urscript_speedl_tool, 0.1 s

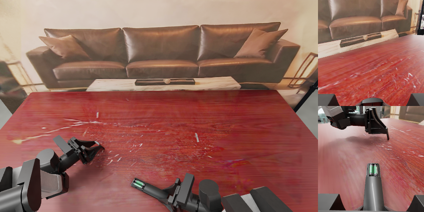R 17 695 240, -88 25 41, 42 0 91, 33. L -279 664 444, 64 0 77, 77 4 -64, 32. Camera 703, 0 69 73, 100 0 0

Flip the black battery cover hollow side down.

speedl(in_tool([-0.003, 0.000, 0.001, 0.00, 0.00, 0.00]), a=5) # right
rq_move(187) # right
speedl(in_tool([0.055, -0.006, 0.001, 0.01, 0.04, -0.01]), a=5) # left
rq_move(70) # left
